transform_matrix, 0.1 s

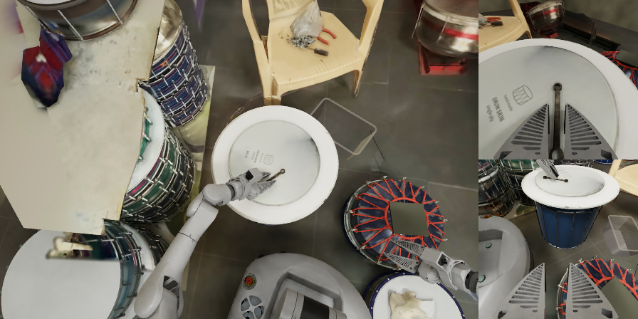R 461 -179 113, 14 60 -79, 98 -21 1, 42. L 555 311 57, 58 -43 -69, -54 -84 6, 29. Base. Camera 261 224 1204, 27 20 -94, 39 -92 -8
right matrix: 0.162 0.977 0.140 0.461 0.772 -0.214 0.598 -0.179 0.614 0.012 -0.789 0.113; gripper: 0.042
left matrix: 0.605 -0.545 0.581 0.555 -0.345 -0.837 -0.425 0.311 0.718 0.057 -0.694 0.057; gripper: 0.029
base: 0.000 0.000 0.000

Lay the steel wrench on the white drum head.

right matrix: 0.163 0.977 0.139 0.461 0.773 -0.214 0.597 -0.179 0.613 0.010 -0.790 0.113; gripper: 0.043
left matrix: 0.598 -0.546 0.587 0.556 -0.347 -0.836 -0.425 0.315 0.723 0.050 -0.689 0.080; gripper: 0.034
